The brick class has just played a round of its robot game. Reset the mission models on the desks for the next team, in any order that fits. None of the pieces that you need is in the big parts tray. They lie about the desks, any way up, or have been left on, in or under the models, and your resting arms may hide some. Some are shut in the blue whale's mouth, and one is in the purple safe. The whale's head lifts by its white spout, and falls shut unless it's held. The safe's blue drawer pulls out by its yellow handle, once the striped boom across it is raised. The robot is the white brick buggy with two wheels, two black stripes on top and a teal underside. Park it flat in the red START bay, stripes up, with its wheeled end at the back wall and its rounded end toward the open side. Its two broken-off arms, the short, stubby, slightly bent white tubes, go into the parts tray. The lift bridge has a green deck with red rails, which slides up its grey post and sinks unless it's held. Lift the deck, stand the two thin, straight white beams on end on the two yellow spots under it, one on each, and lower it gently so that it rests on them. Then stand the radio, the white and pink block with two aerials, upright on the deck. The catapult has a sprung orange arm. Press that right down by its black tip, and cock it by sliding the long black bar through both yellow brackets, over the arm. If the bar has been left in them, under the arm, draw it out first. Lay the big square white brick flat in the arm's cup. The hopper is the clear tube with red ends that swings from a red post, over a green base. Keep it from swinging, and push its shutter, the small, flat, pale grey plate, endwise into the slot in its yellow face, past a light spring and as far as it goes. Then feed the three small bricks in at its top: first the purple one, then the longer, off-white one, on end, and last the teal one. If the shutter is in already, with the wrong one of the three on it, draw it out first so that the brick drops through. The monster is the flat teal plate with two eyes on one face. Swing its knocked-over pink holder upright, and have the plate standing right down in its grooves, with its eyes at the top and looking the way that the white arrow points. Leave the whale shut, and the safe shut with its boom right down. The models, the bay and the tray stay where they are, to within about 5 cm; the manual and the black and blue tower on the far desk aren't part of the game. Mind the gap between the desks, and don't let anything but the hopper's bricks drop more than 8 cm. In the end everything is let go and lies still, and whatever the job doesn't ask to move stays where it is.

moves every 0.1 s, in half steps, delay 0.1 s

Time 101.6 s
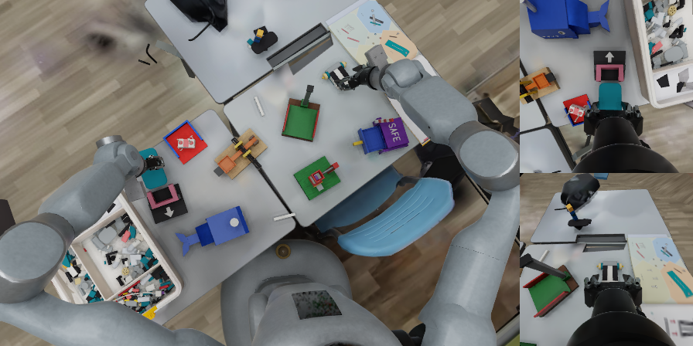C582 R569782373471587541582500558074e611661274 L416777292496599512406500466068e412630229

R493530510 L502500499502498499490
R494526511 L501500497
R493524510 L501500497
R496516506
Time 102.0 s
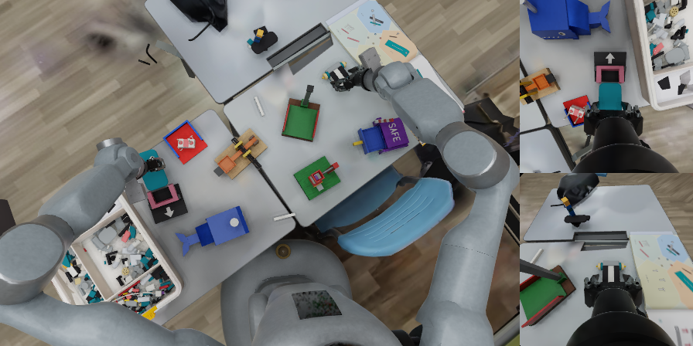C582 R567788374472587541582499557074e607666275 L416777291497599512406501465068e411630229

R497508503 L501500497
R498504501 L504502494
R497502499498500501460 L503502492
R497502497498500501460 L503500492
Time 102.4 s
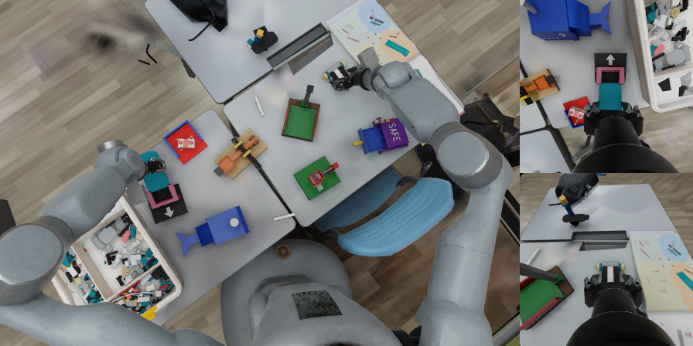C582 R567789375472587541582499557069e605668276 L417778290497599512406501465068e411630228

R498502496498500501460 L500500496
R499504498500500500460 L502500495
R499504498500500500460 L502502495
R498502496498500501460 L500500496
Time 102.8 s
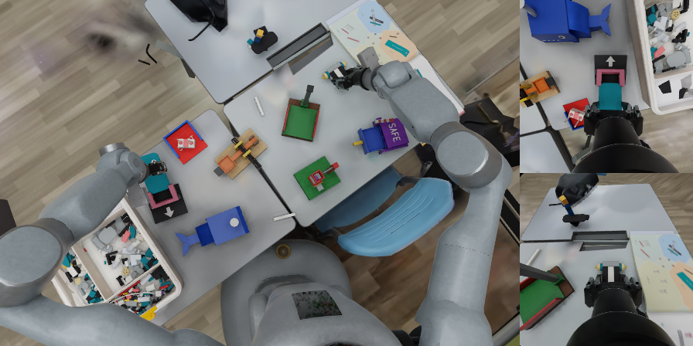C582 R567789375472587541582499557051e605668276 L417778288497599512406501465068e410630228

R498502496
R498504496
R499504498
R499504498
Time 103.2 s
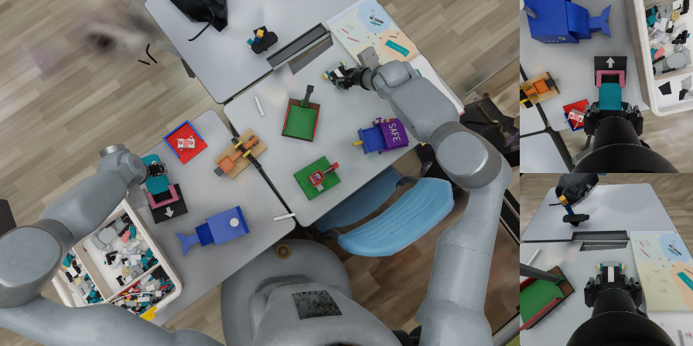C582 R567789375472587541582499557051e605668276 L417779288497599512406501465068e410630228

R498504496
R498504496
R498504496
R498502496
R498502496
R498504496
R500504496
R498502496
R498504496
R498504496
R498502496
R497474495 L502502495
R496444491 L504504489
R497422497 L505506487
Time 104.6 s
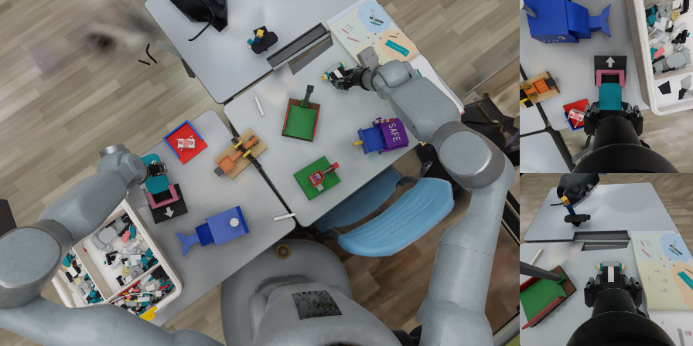C582 R566786374472587540582500557051e606666275 L417778288496599513406501465068e410630227

R497448497 L504504489
R492454488e527468487 L504504489
R491444480 L503506488
R482424484 L505508487
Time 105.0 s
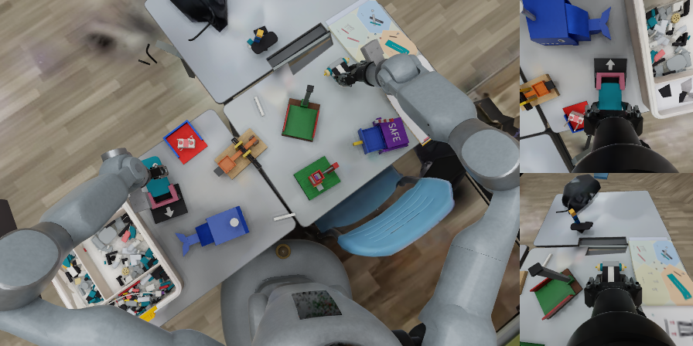C582 R566777373473587540582499557051e611658274 L418779286496599513406501465068e410630227

R484448490 L504504489
R486452484 L504504489
R487442477 L502504490
R481426478 L505506487
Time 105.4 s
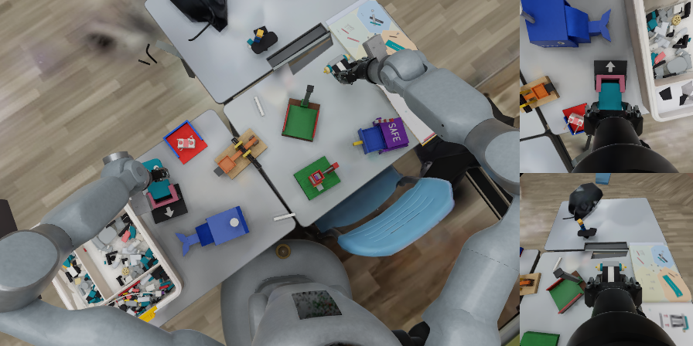C582 R564765370472587540582500557051e615650271 L419780284496599513406501465068e409630226

R484452485 L504504489
R478460477 L504504489
R475456461 L504504489
R465444457e510446478 L505506487
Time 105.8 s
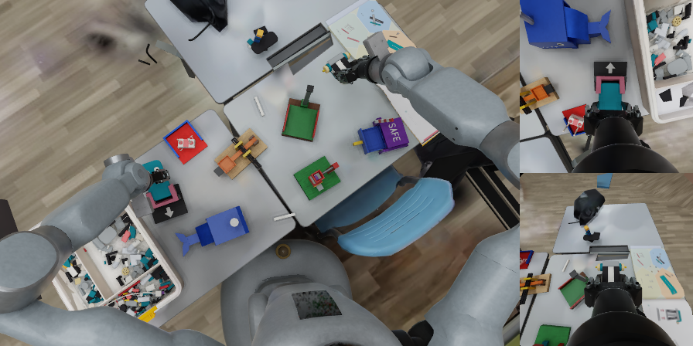C582 R560753365473587541582499557051e619641268 L419780283496599513406501465068e409630226

R473464470e496454486 L504504489
R475480465502496499490 L503504492
R470484450 L504502494
R458480438 L502502495
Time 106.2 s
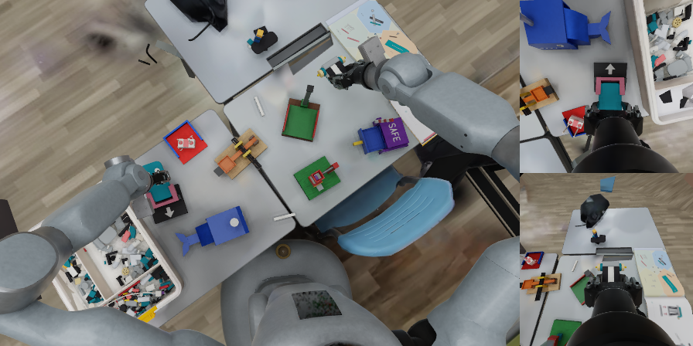C582 R555747357472587541582499557051e620633264 L419781282496599513406501465068e409630226

R467484458 L502502495
R467492458 L504502494
R463496449e494476492 L502502495
R453496436499496503490e492474493 L502502495
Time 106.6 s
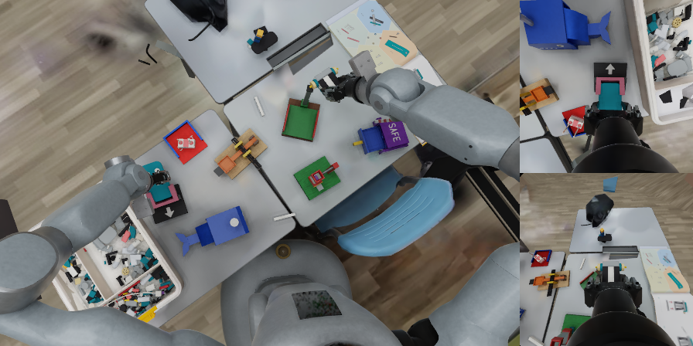C582 R549744349472587541582499557051e621630262 L419781282496599513406501465068e409630226

R471498456 L502502495
R474502457 L502502495
R465500448 L502502495
R453498436 L502502495
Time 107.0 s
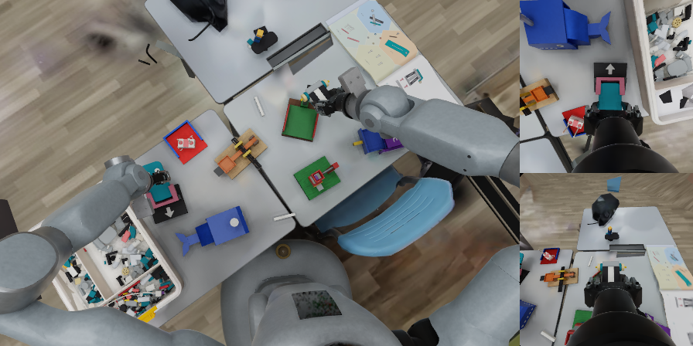C582 R542744338471587541582500558051e620626261 L419781282496599513406501465068e409630226

R465496457 L502502495
R467498456 L503502497
R461496450500498500490
R450498435
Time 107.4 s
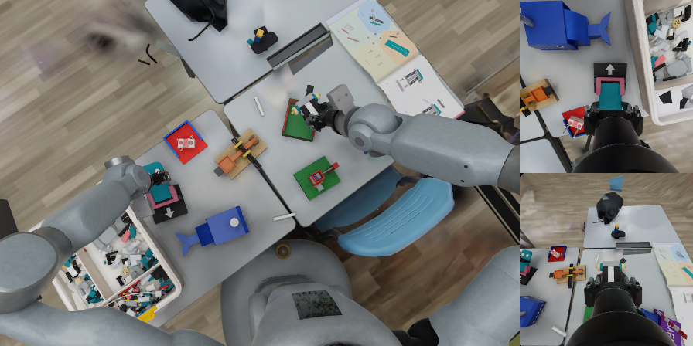C582 R535744328471587541581500558051e619625261 L419781282496599513406501465068e409630226

R467496458
R468498455e502510504
R461496450e499512507
R451500432498496501490
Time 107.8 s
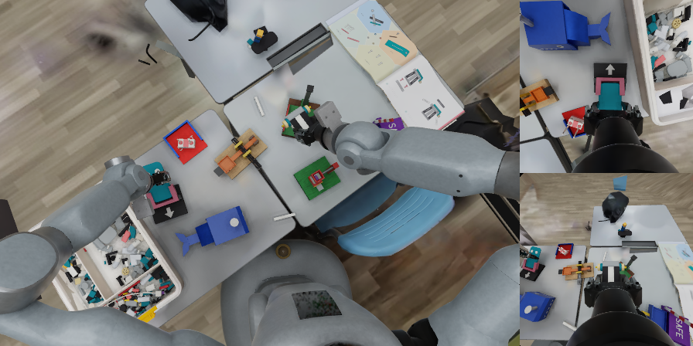C582 R528744319472587541581499559051e617624262 L419781282496599513406501465068e409630226

R466502454
R467500456
R462500447
R453500431e485516516
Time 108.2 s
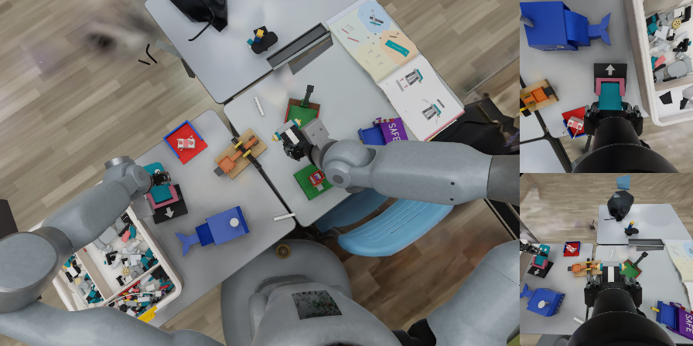C582 R521744309471587541581499559051e614625263 L419781282496599512406501465068e409630226

R468502453e494518511
R466506454
R461508448499498503490
R454512433
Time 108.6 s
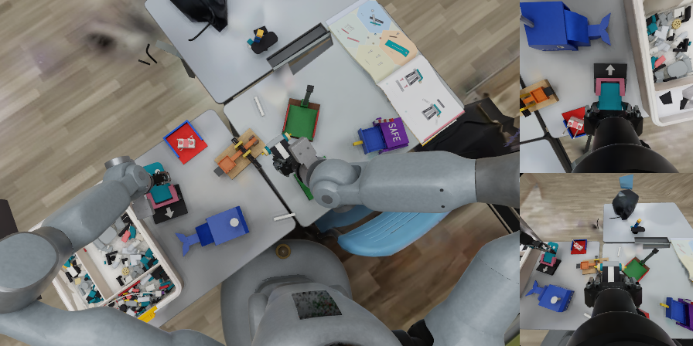C582 R514744299471587540580499559051e610627266 L419781282496599512406501465068e409630226

R471508456
R473520460e476528520
R469534457500498500490e467542528
R462544441
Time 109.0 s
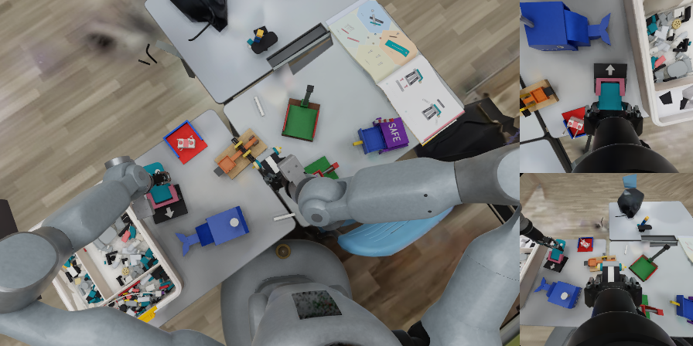C582 R508748290470587540580499560051e604630270 L419781282496599512406501465068e409630226

R474528462
R480536472
R479552474
R480568465e474584525
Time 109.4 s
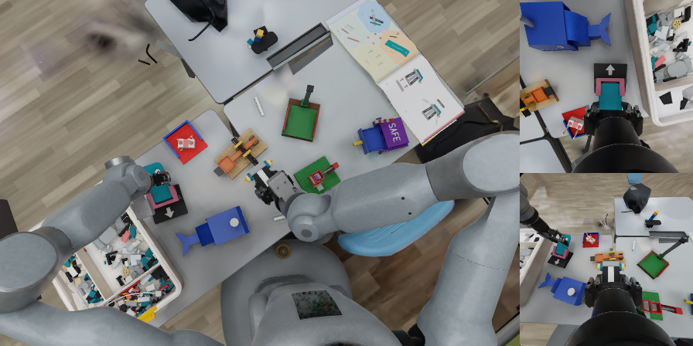C582 R503755282469586540579500561051e597637274 L419781282496599512406501465068e409630226

R488546479e495572518
R488548479
R484558485
R487574477e485586511
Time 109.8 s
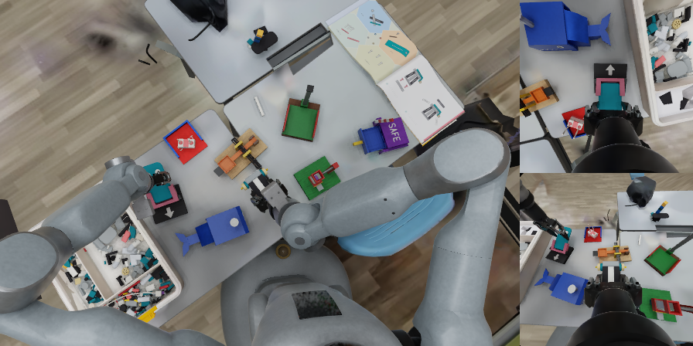C582 R500766278469587540579500561051e592650278 L419781282496599512406501465068e409630226

R494550487e504574505
R494546487
R490542493
R495546489e503562497
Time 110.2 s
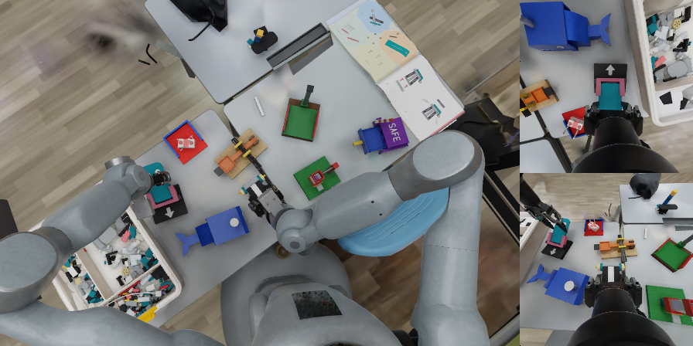C582 R498777275470587540579500561051e590662279 L420781282496599512406501465068e409630226

R496538491e513562494
R497532493
R495518498
R497514499e513532494
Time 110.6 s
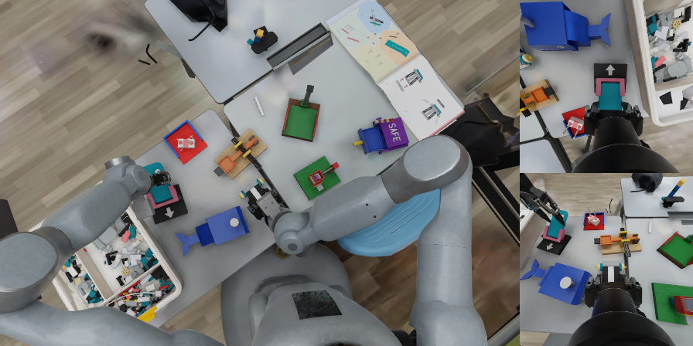C582 R497784274470587539579500561051e590672279 L420781282496599512406501465068e409630226

R499516498e518536492
R501516497
R498512501
R498512501
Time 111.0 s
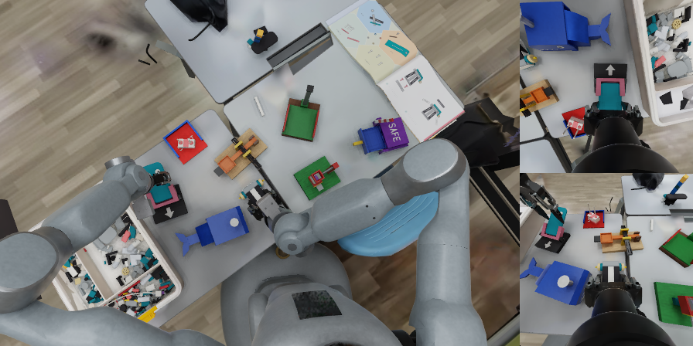C582 R497786273470587539579500561051e592677278 L420781282496599512406501465068e409630226

R498512501e514530492
R497512499e517534490
R500510500
hold
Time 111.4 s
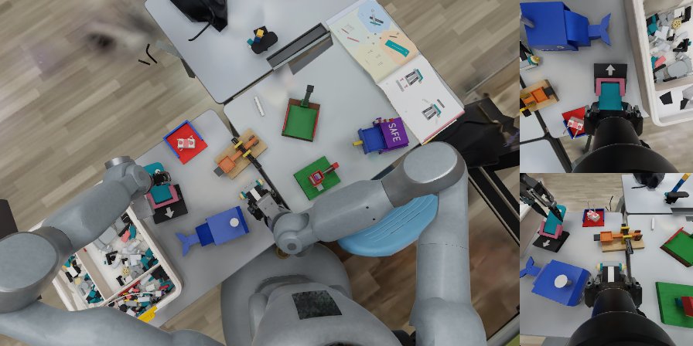C582 R497789273470587539579500562051e593680277 L420781282496599512406501465068e409630226

hold
R499500503500500500515
R498500501500498500515
R498500501500500500513
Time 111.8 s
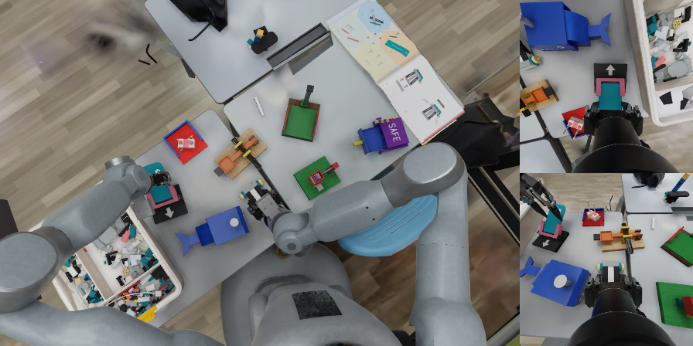C582 R497789273470587539579500562052e593681277 L420781282496599512406501465068e409630226

R500500500500500500505
hold
hold
hold
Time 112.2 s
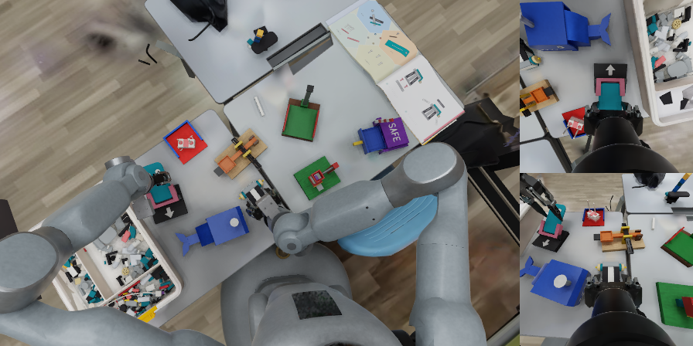C582 R497789274470587539579499562065e593681277 L420781282496599512406501465068e409630225

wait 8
L499494498505500502509
L500490496511500506500
L503486488519500507500
L508484483523500507500
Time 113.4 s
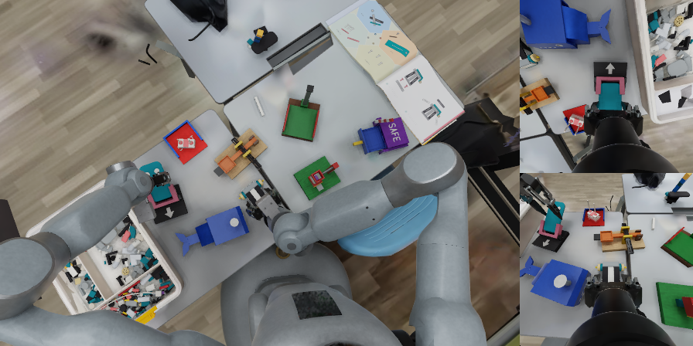C582 R497789274470587539579499562065e593681277 L419779282493598519406500465069e407629223

L509482476523500507500
L512482474524500509500
L512484473527500510500
L513486470527500510500
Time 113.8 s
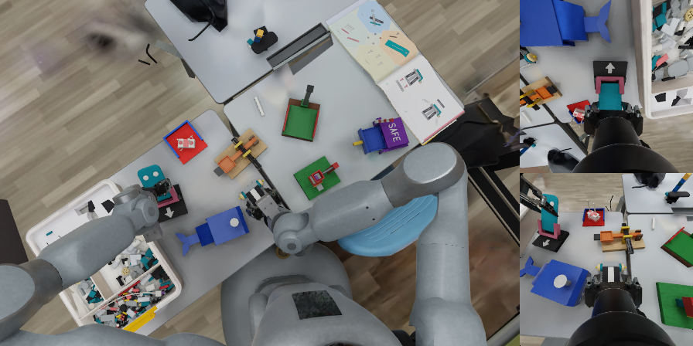C582 R497789274470587539579500562065e593681277 L420775281487593536406501465069e404628214

L514488467526500508500
L515490467526500508500
L515494465526498508500
L515496465526500508500e470556468
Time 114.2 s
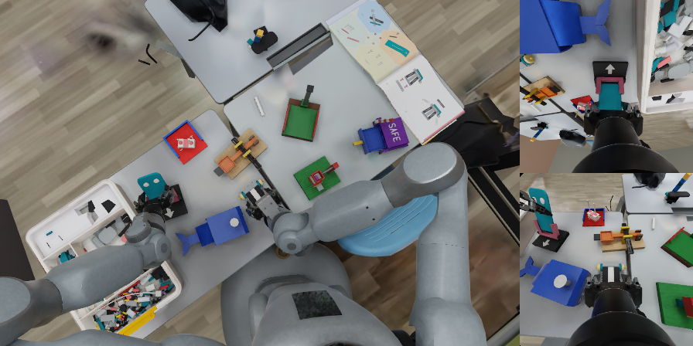C582 R497789274470587539579500562065e593681277 L421771277480581555406501466069e401631210

L512500464524500509500e465568461
L511502466522498505500
L509502476514498502500
L507504481511498504500e473560437
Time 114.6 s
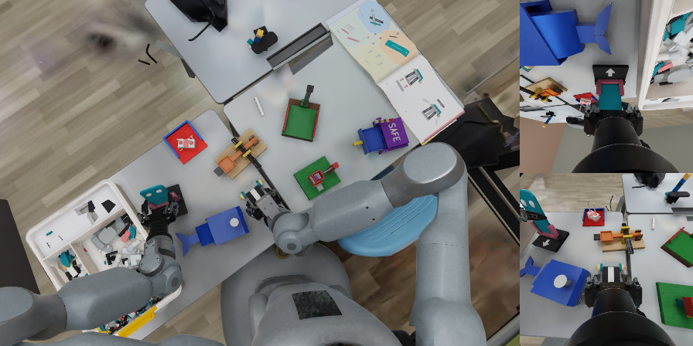C582 R497789274470587539579500562065e593681277 L423770271475566571406501466069e395644203

L505500487513498505500e475564432
L504502485512498503500
L503502488510500502500
L501502488511500504500e491544451
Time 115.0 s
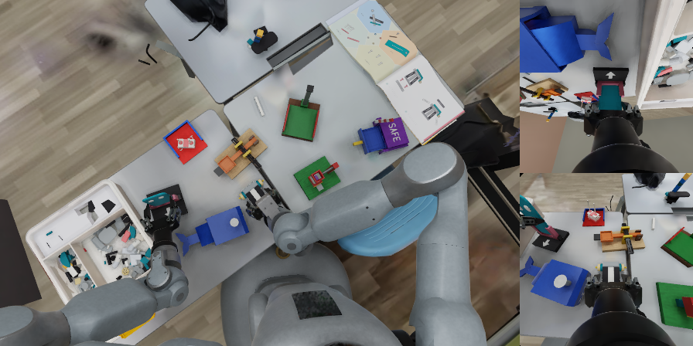C582 R497789274470587539579500562065e593681277 L424770268473559576406501466069e391655194

L501500488512498503500e493552446
L500500491510498502500
hold
hold
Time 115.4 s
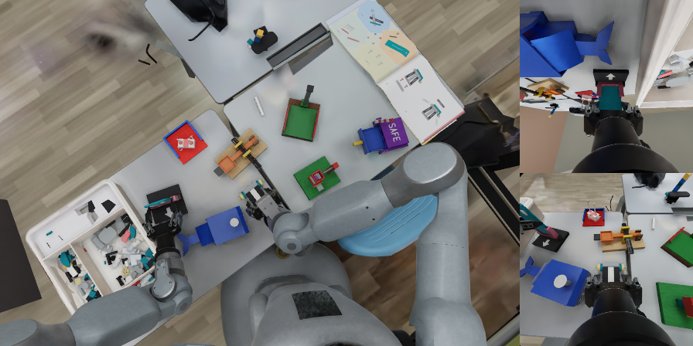C582 R497789274470587539579500562065e593681277 L425770266472553580406502466069e390662187

hold
hold
R505470496 L500500500500500500515
R511442491 L500500500500500500515
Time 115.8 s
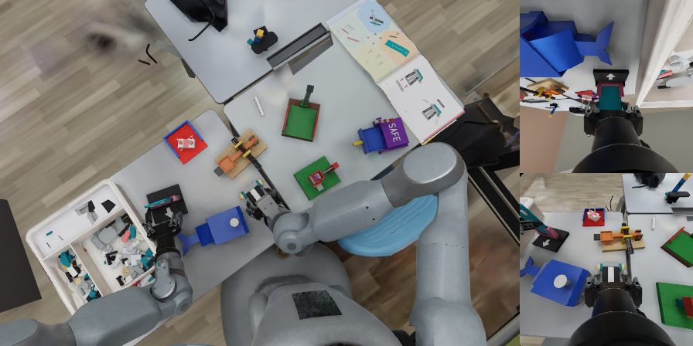C582 R497788273470587539579500562065e594681277 L425770266472552580406502466071e390663187

R506444495e528486498 L498500501500500500511
R522452501503506501500e541494492 Le500508476
R540450506501512502500 Le499508474
R540452506501510502500
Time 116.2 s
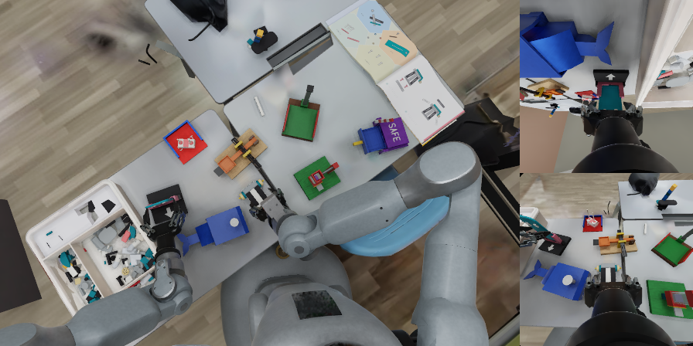C582 R502778273471587540580499559065e600677276 L425770266472553580406502466083e390663185

R542454516503512503500
R551456516505514502500
R552456518505514502500
R561448518503516503500e563478475 L508478479
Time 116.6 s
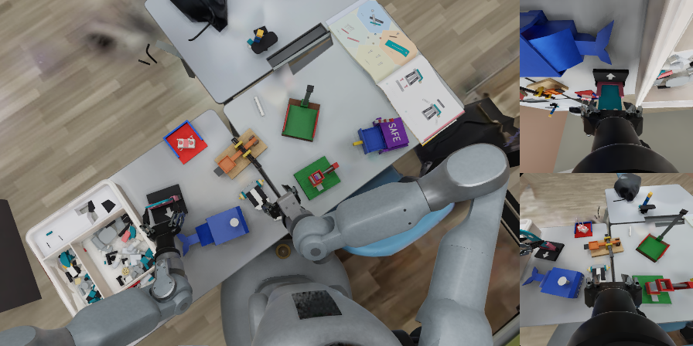C582 R511769275474585545586499552065e610673273 L425770267472552580406502466083e390663181

R575440525505522502500 L515458456
R544462515503514501500 L521454444493492494495
R508486503 L519456450487486491495
L519466474484482485487
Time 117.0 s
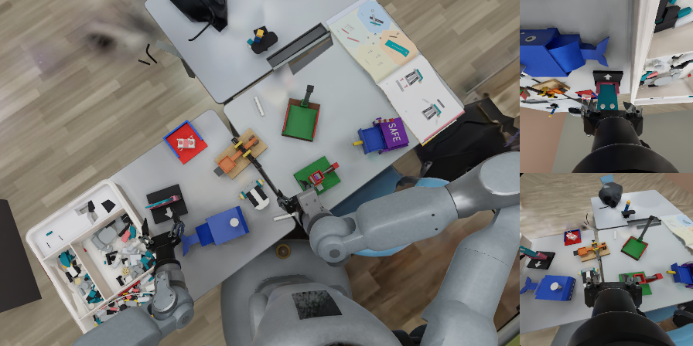C582 R522761279478584549591499542065e621669269 L426763257469556577407500463081e392663165

L514480492479478483490
Re494482505 L522486519476480482485
Re492478506 L535488539476484480490
L552488542476488480485
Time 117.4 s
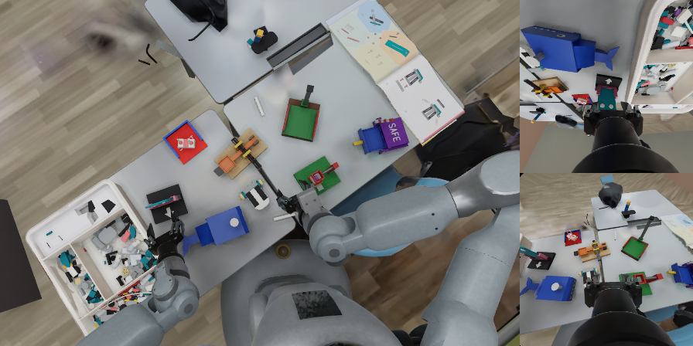C582 R522760279478584549591500542065e620667270 L430761255467573559415504448065e392663163

L562490535476490480490
L566494525476492482487
L567494517477494484491
Re493484503 L553494511482498489495
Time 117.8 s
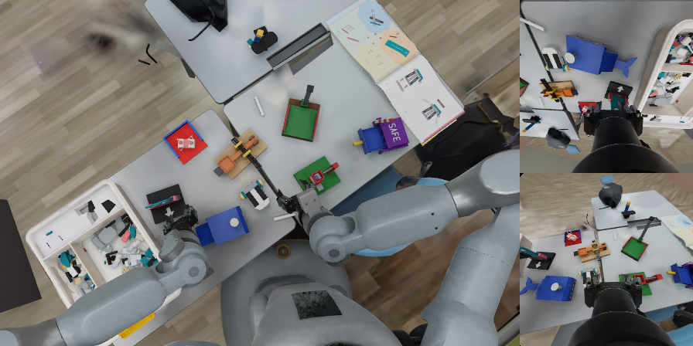C582 R522760279478584549591499542065e619666270 L443761260475588540420505440049e390659188

Re492482506 L553494506484500490500
L564498495481498487500
L565498497481498487500
L564498490482500489500
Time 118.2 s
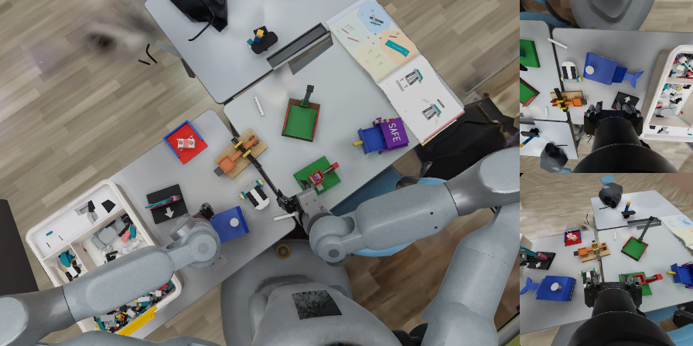C582 R522760279478584549591499542065e618664271 L456761259483595527421504438046e393655204

L566498485482502489500
L564500482482504489500
Re493484503 L543500489488502492500e518482538
Re493482503 L537500490490502493500e517482532
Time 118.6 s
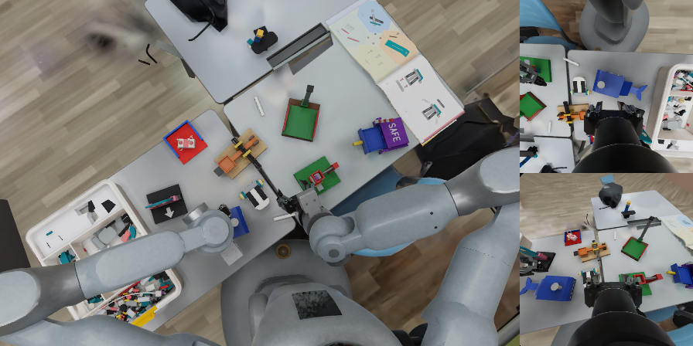C582 R522760279478584549591500542065e618664271 L469761255492599514421502439046e397653215

L534500487489502494500
L532498488490502493500
L526500490491502495500
L523500492494502496500
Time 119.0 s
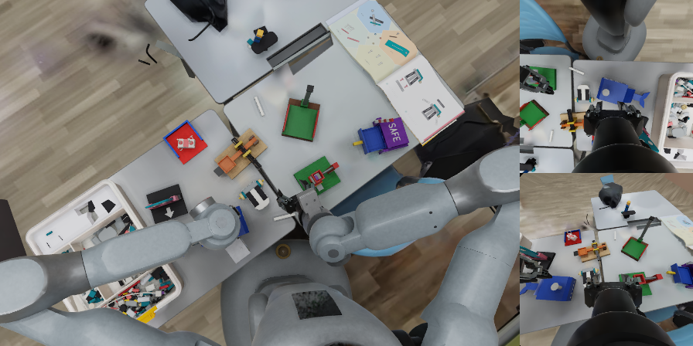C582 R522760279478584549591499542065e617662271 L476760253496600507420501440046e400652221

L517500494495500498500
L515500493495500498500
Re495486503 L511500495
Re493484503 L511500495497502497500
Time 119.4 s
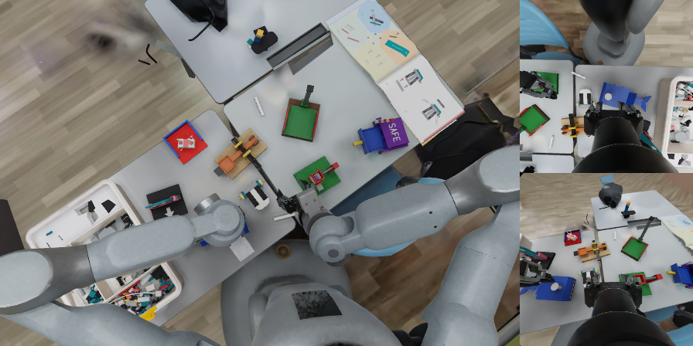C582 R522760279478584549591500542065e617662271 L480760252498600503420501440046e401652224

L511500495
L509500496497500499500e508490512
L509500496e508488512
hold
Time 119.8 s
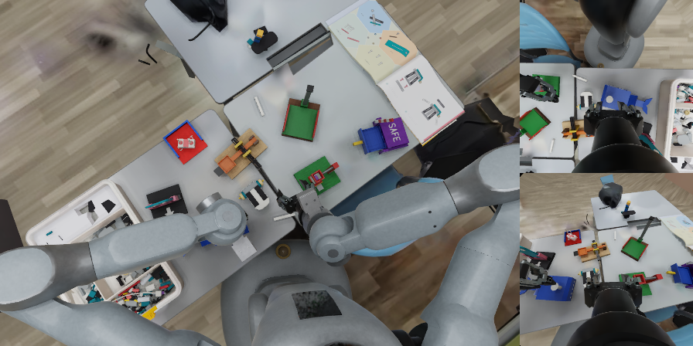C582 R522760279478584549591499542065e616660272 L482761251500600501420501441046e402651225

hold
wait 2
L500522500499500498500
L501546502
L498552496
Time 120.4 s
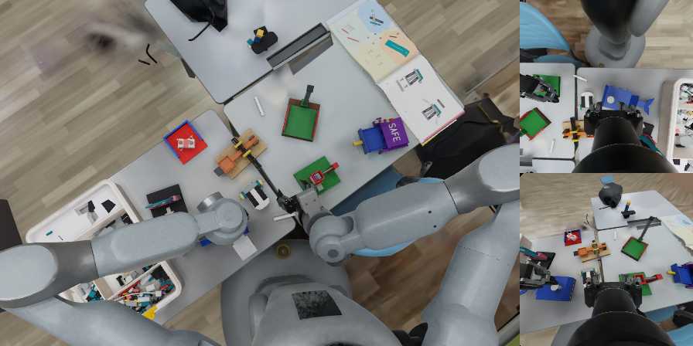C582 R522760279478584549591499542065e616660272 L482763251501600501420501441046e403652226

L499544498
L497524499
L497508499
L500500500500500500472
